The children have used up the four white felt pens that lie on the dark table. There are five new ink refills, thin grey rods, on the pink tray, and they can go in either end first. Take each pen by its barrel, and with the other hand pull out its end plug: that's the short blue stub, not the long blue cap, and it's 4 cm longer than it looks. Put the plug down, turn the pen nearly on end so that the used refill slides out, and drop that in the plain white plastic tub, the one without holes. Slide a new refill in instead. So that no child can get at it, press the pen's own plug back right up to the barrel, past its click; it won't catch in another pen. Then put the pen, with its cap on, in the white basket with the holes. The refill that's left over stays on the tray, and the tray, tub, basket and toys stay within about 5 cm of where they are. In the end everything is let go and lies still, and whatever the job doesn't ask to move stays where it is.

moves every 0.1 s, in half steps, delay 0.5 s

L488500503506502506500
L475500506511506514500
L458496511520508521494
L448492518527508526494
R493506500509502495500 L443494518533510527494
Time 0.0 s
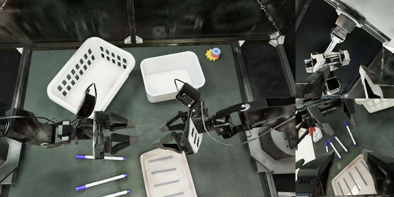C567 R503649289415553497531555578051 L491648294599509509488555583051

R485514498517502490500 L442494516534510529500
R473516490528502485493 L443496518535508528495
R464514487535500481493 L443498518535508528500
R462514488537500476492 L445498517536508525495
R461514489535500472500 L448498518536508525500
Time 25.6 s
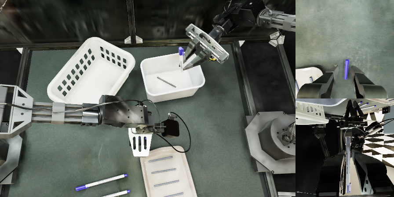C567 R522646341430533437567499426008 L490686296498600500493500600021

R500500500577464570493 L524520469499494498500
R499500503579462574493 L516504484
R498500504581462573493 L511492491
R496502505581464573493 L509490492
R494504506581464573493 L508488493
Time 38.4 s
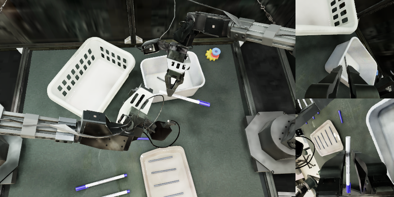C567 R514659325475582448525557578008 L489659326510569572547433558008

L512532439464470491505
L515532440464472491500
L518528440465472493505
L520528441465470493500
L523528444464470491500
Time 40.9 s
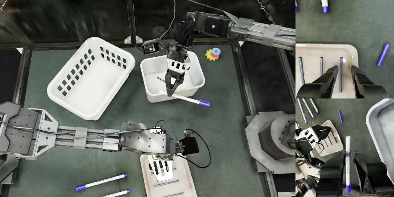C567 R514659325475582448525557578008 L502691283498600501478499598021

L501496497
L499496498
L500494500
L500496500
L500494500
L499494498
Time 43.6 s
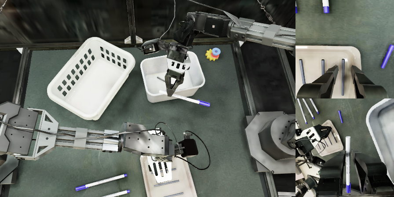C567 R514659325475582448525557578008 L502692282500600500479500598021

L496518500
L496520500
L496522500
L493524500
L493526500
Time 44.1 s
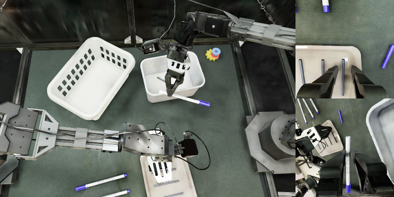C567 R514659325475582448525557578008 L502693282500600500479500598021

L493524500
L494526501
L492528502
L492528502
L492530502
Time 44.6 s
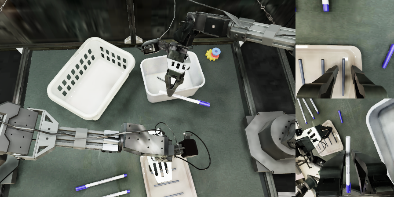C567 R514659325475582448525557578008 L502693282501600500479500598021

L491532501
L491534501
L491536501
L489536502
L489536502
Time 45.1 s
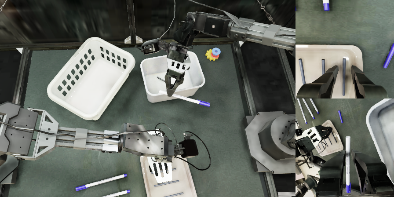C567 R514659325475582448525557578008 L502693281502600500479501598021

L500500500500500500500
L500500500
hold
hold
L493504504499498503500
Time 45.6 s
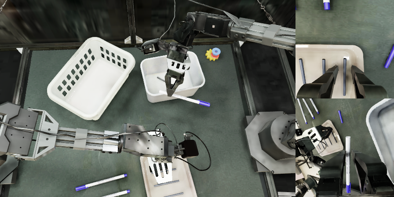C567 R514659325475582448525557578008 L503694281502600500479501598021

L489506504501496506500
L489508504501496506500
L491510505
L495510503
L495514503
L495516503
L493518504
L493520504
L493522504
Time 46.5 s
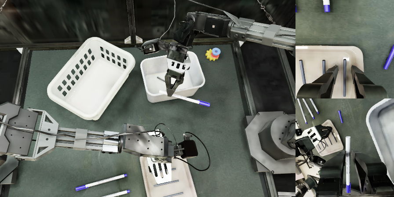C567 R514659325475582448525557578008 L502693281501600500479500598021

L493522504
L500500500500500500500
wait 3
L498504504501498502500
L493506504500498504500
L493506504
L496508505
L498510504
L498512504
L498514504
L498516504
L498518504
L498520504
L496522505
L496524505
L496526505
L493528504
L493530504
L493528504
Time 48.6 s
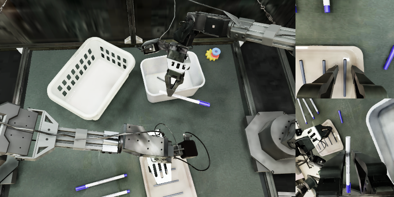C567 R514659325475582448525557578008 L502693281501600500479500598021

L493530504
L493532504
L491534505
L491536505501498506500
L491538505501498506500
L490538506501498506500
L500500500500500500500
hold
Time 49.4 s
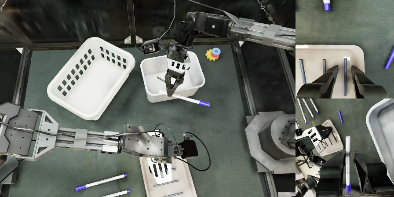C567 R514659325475582448525557578008 L502694281502600500479501598021

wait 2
L500506500
L500508500
L500508500
L500508500
L500508500
L500508500
L500508500500500500479
L498508501500500500479
L497508499500500500490
L496506500
L496506500
L497504499
L497478502
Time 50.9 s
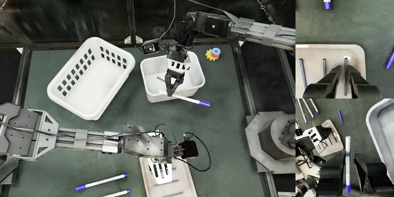C567 R514659325475582448525557578008 L503694281503600500479501598004

L495452503
L493428516514510503497
L499406526525520503497
L499402538532528502497
L496410544533532501497
L492420556533530501497
L488428566533528501497
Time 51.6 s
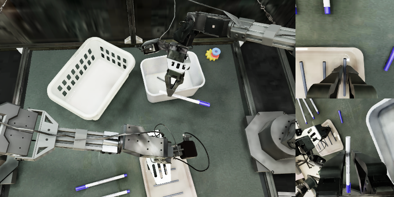C567 R514659325475582448525557578008 L501692282499600502480498598004

L482438571534528503497
L478444572535528504497
L478444572535528504497
L480444571535528504497
L481444572535528504497
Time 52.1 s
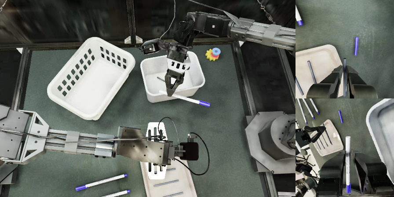C567 R514659325475582448525557578008 L498678292497596526504474596004

L480444571535528504497
L479444573535528504497
L478446576535528504497
L478446576535528504497
L476448580535526504497
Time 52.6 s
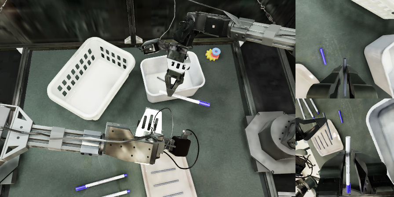C567 R514659325475582448525557578008 L493669307500586550527451583004

L476450580535526504497
L476450580535526504497
L478450579535526504497
L480456571534524505497
L484464554525518503497
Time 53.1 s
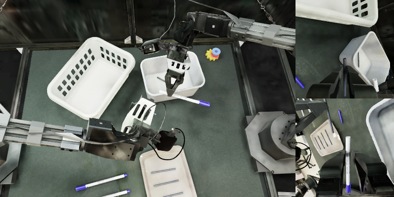C567 R514659325475582448525557578008 L489660321510571570548435559004

L496472544517512501497
L507476538513508502497
L510480536510506501497
L507484526507502500497
L509490515
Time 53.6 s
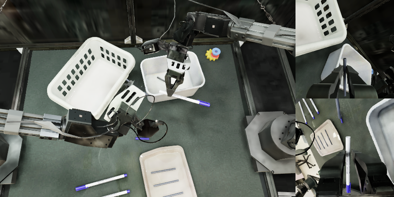C567 R514659325475582448525557578008 L485652335522554581560427532004

L513494506
L515498502
L516504500
L519504496
L517502497
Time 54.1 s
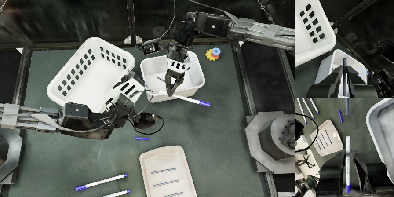C567 R514659325475582448525557578008 L486650340526550583563426525004

L512500497
L508498498
L506498499
L505498501
L505498501
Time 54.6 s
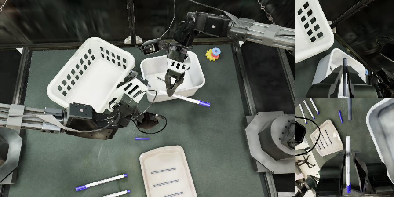C567 R514659325475582448525557578008 L489650339525550583563426525004

L504498500
hold
hold
hold
hold
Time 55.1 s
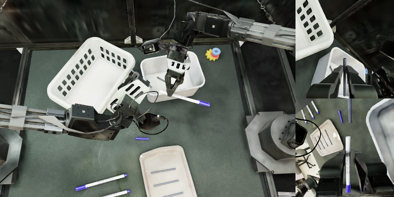C567 R514659325475582448525557578008 L489650339525549583562426525004

hold
L507498496
L510500494
L513500490
L513502490
L508502493
L509502495
L510502494
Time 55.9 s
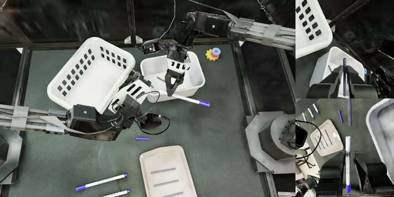C567 R514659325475582448525557578008 L491650339525549584562425525004

L509502495
L504502495
hold
hold
hold
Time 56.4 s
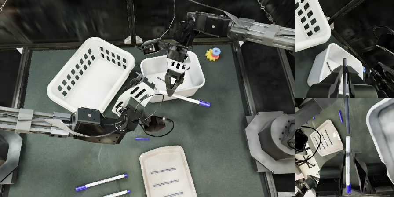C567 R514659325475582448525557578008 L493650337525549584561425525004

hold
hold
hold
hold
hold
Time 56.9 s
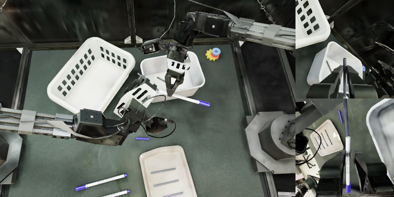C567 R514659325475582448525557578008 L494650337525549584561425525004

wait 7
L500504500
L500504500
L502502499
L503502498
L506500499
L507498496
L506498494
L505496497501500497497
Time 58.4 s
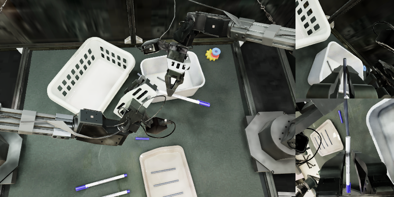C567 R514659325475582448525557578008 L494651336525549583562426525004

L505496497
L503496498499498494497
L503496501498496492497
L502498499497494488497
L501498502496492486497
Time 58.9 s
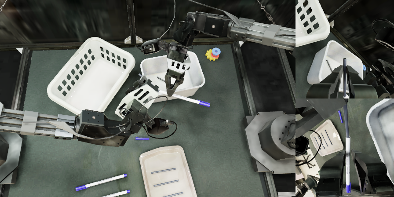C567 R514659325475582448525557578008 L495651336525549583562426525004

L501500497495492480497
L499504498494490475497
L500510496493486469497
L499512494492486467497
L500512493493486469497
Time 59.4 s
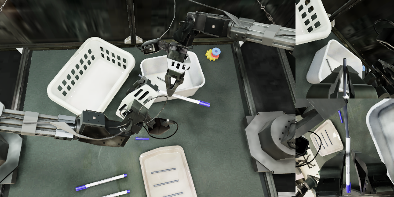C567 R514659325475582448525557578008 L495651336525550583558424528004

L501512495494488471497
L503510493495492477497
L508506493497492479497
L509508492497492479497
L511508491498492480497
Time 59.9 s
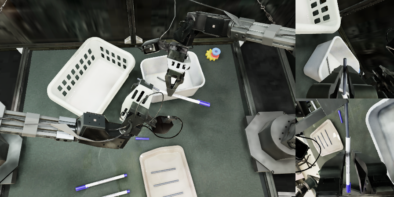C567 R514659325475582448525557578008 L494655334526550583535415540004

L507504496497496488497
L503500498499498494497
hold
hold
hold
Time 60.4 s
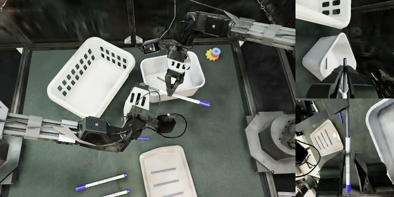C567 R514659325475582448525557578008 L495657333527549583520413545004

hold
hold
hold
hold
hold
hold
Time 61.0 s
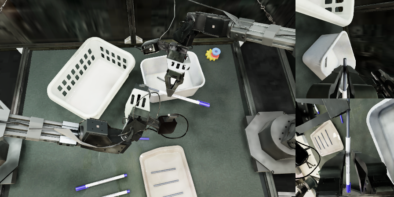C567 R514659325475582448525557578008 L495657332528549583518413546004

L517498497
L532500490
L541500487
L541500487
L537500487
L533500489
L519502493
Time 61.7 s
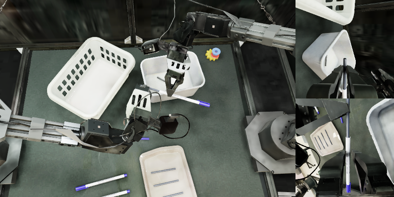C567 R514659325475582448525557578008 L498658332528549583516413546004

L507500496
L503500498501502502517
L503498498501502502517
L503500498501502502512
hold
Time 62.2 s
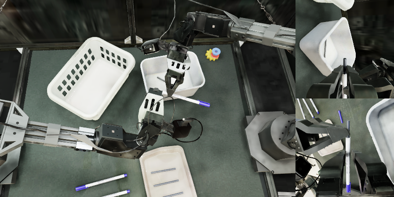C567 R514659325475582448525557578008 L505658329528549583516413546004

hold
hold
hold
L478490487
L458482476
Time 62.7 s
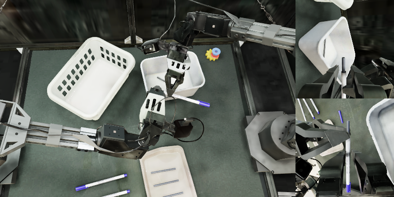C567 R514659325475582448525557578008 L506658330528548583516412546019

L442484470483496503500
L435486469469492502500
L445510470459488506505
L457530468456486505505
L468544466455486506500
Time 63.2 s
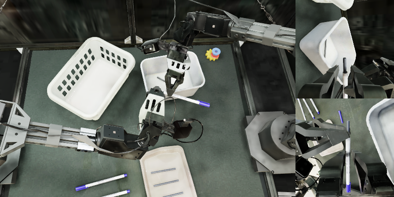C567 R514659325475582448525557578008 L503658328527549583518413545019

L475542466456484505500
L482536466456484505500
L486538464455484504500
L486544462455484506500
L487550463455486506500
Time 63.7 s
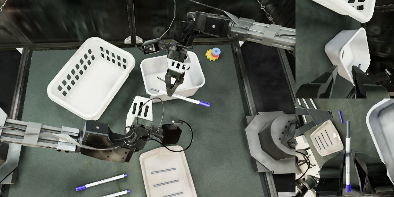C567 R514659325475582448525557578008 L494662319520570568518429568024

L486552462456486508500
L486554462456486508500
L488554465456484508500
L488554465455484506500
L491556473459486506500
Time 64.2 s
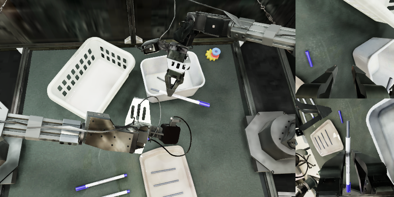C567 R514659325475582448525557578008 L490671310510589544513455588024

L493552481464488506500
L496546486470490504500
L499528494480492502500
L502522499490496499500
L502522499
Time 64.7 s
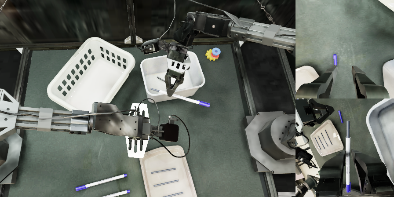C567 R514659325475582448525557578008 L488682302502599514505486599024

L501526497
L496526500
L492526498
L489526497
L490528499
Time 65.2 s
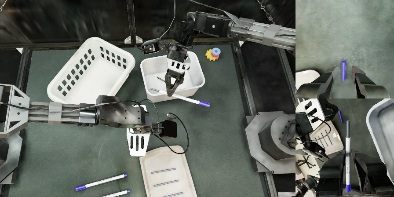C567 R514659325475582448525557578008 L488689300501600502501498600024

L490524499
L491516501
L490512499
L490510499
L490510499
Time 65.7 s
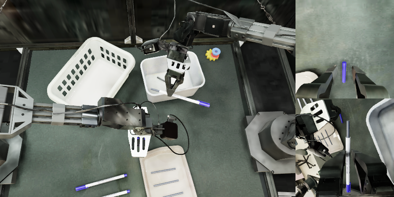C567 R514659325475582448525557578008 L489692300501600502501498600024

L493508500
L495504503
hold
hold
hold
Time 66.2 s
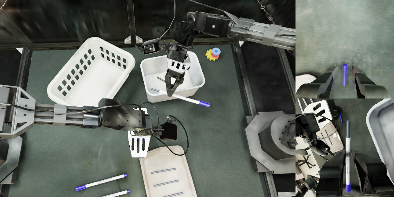C567 R514659325475582448525557578008 L488694300500600502501498600024

hold
hold
hold
hold
hold
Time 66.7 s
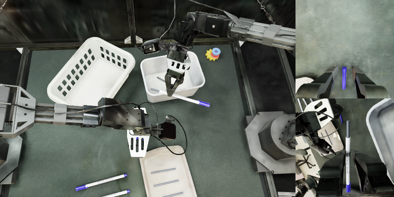C567 R514659325475582448525557578008 L487694300500600501501499600024

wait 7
L502504499
L502508499
L499508498
L499506498
L499504498498500501476
L499504498498500501476
L499504498498500501489
L497504499499500503494
L500504500499500503494
L499504498499500503494
L500480500503500501494
L499458503506502499494
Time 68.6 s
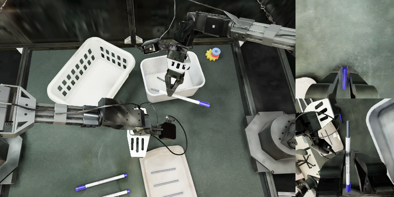C567 R514659325475582448525557578008 L488695300500600501501499600007

L500436512521506497494
L505416516534510491494
L505412520541512487494
L499416526544514488494
L493428542545514489494
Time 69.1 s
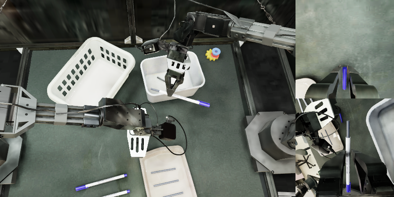C567 R514659325475582448525557578008 L486693301497600503502497600007

L492434552547514488494
L488440558545512489494
L490442557545512489494
L489442556545514489494
L489444556547514488494
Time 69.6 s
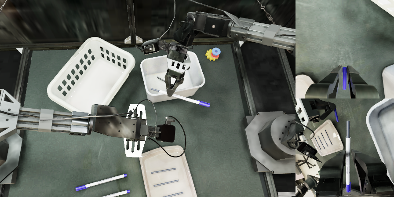C567 R514659325475582448525557578008 L485681307503596529510470595007

L491442555546514487494
L489442556545514489494
L492442556545514489494
L492444556545514489495
L508444549539514491494
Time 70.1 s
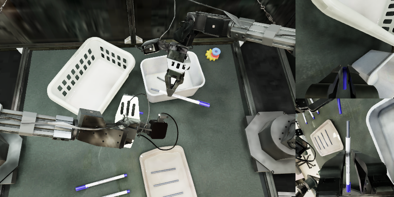C567 R514659325475582448525557578008 L482672321511580559516440579007

L523442547534512491494
L526456531521504492494
L521474515510500494494
L523482503503498493494
L522486498
